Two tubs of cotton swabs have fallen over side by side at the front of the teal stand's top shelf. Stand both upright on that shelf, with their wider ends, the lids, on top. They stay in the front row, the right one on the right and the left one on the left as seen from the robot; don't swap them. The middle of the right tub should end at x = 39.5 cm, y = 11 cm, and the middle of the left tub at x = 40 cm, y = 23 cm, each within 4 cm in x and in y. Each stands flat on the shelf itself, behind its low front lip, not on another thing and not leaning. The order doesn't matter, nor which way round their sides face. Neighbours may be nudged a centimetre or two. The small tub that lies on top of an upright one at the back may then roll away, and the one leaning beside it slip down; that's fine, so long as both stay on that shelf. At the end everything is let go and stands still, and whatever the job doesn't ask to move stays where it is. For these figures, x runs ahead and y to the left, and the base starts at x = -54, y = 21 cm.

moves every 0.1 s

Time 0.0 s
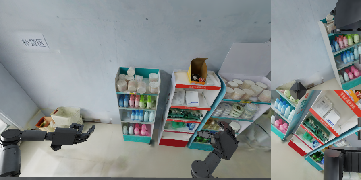C541 R611668340483568572402495482124e604634237 L401671349468545583594507533129e386630258 E500541

L502493493494495498492
R497501500 L504486488489491497492
R497501500 L506483486488490496500
R498500501 L506483486487490496500
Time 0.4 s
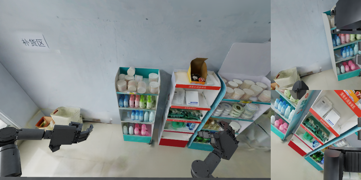C541 R611668340483568572402495482124e604634237 L402666344460559570590509544118e390631257 E500541

R498500501 L506482486487490496494
R498501500 L505482486488490496494
L505483486488490497495e506501499
L505483486487490497500e502500499
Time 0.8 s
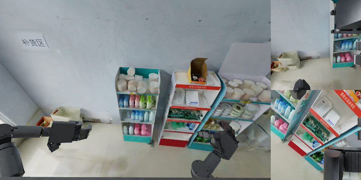C541 R611668340483568572402495482124e604634237 L405659337455575549583514555111e395631258 E500541

L505483486488490496500
L504483486488489496500
L505483487487489496494
L505483487487490497494e497498504
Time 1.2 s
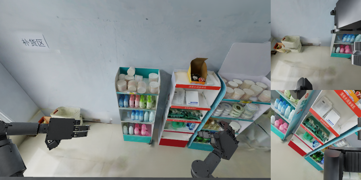C541 R611668340483568572402495482124e604634237 L407652330454585524574522563102e397630260 E500541

L505482487488490497500e491499502
L503483487488490497500
L504483487488490496494
L504483487488490496494
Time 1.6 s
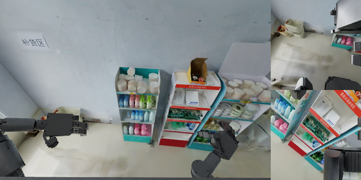C541 R611668340483568572402495482124e604634237 L409645324457590500566531569097e396629263 E500541

L504483487487489496500e489497505
L504483487487489497500e484498503
L501490494494495499500
L500497500
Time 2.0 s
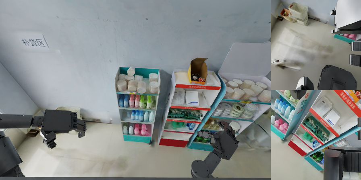C541 R611668340483568572402495482124e604634237 L410640319462591482559539571095e394628265 E500541

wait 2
B505500496
B510500492
B515501489
B518501489
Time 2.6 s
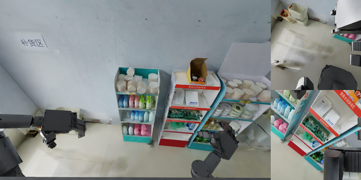C541 R616667343484568572402495483124e608633240 L415639324462591482559539570095e397627270 E500541

B519501487
B520501487
B520502487
B520502487
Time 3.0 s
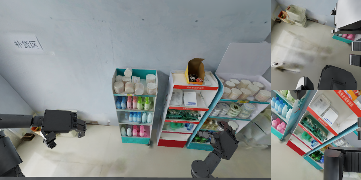C541 R613666342484568572402495483124e605632238 L412638323462591483560539570095e395626268 E500541

B520502487
B520502486
B520502486
B520502486
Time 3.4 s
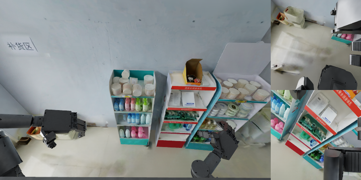C541 R610669345485568572401495484124e602635241 L409641327461591483560539570095e392629272 E500541

B520502487
B520502487
B520502487
B520502486
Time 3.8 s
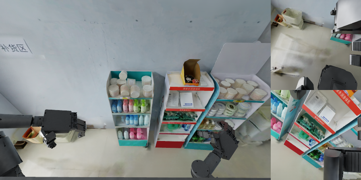C541 R615667342483568572402495482124e608633238 L414639320462591482559539571095e397627266 E500541

B520502486
B520502486
B520502487
B519502487
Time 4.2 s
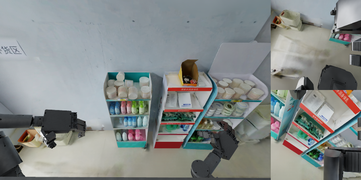C541 R614669343484568572402495483124e607636239 L413641322462591482559539571095e396630268 E500541

B519502487
B519501486
B520501486
B520501486
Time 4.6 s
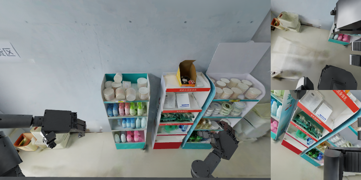C541 R612666347484568572402495483124e604633244 L411638328462591483559539571095e394627273 E500541

B520501486
B520500487
B520500487
B520500487
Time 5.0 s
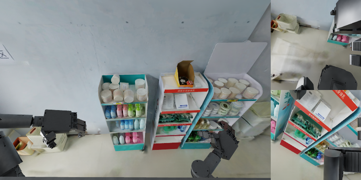C541 R610666344484568572402495483124e603633240 L410639324462591483559539571095e392627270 E500541

B520500487
B520500486
B520500487
B520500486
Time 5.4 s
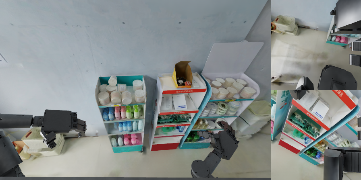C542 R614669339484568572402495483124e606636236 L413641320462591483559539570095e396630266 E500541

B520500486
B521500487
B521500487
B521500487
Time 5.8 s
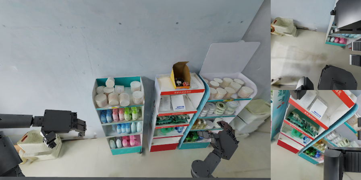C541 R612669342483568572402495482124e605635239 L411641321462591482559539571095e394630267 E500541

B520500486
B520500486
B520500487
B520500487
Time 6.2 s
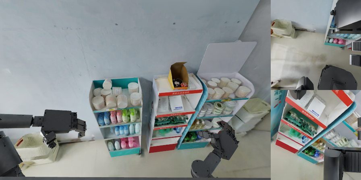C541 R614668341485568572401495484124e606634238 L413640323461591483560539570095e396628269 E500541

B520500487
B520500487
B520500486
B520500486
